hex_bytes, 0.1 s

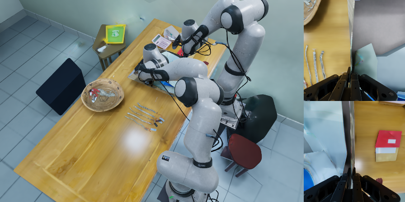R 247 1120 1120, 7 99 10, 51 -12 85, 9. L -15 1124 882, 0 100 3, 52 -3 85, 6. Camera 1229, -1 83 55, 100 1 0

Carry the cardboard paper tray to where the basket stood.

8008037F7800800800FEC7FE7FE7F9800800800FF4
